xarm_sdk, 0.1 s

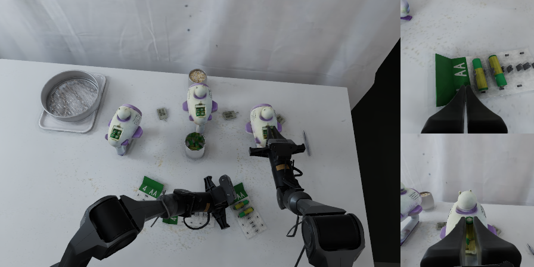R 487 -219 153, 97 17 -16, 17 -99 0, 13. L 292 -113 13, 27 -64 -72, -92 -39 0, 0. Camera 14 -20 1003, 46 2 -89, 9 -100 2
right.set_servo_cartesian([486.7, -218.6, 152.6, -179.9, -81.0, 9.8])
right.set_gripper_position(107)
left.set_servo_cartesian([292.4, -112.5, 13.1, 179.7, -44.0, -66.6])
left.set_gripper_position(0)

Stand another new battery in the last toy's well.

right.set_servo_cartesian([484.4, -218.6, 147.6, -180.8, -80.2, 10.6])
right.set_gripper_position(0)
left.set_servo_cartesian([292.3, -110.5, 8.4, 180.2, -42.3, -66.8])
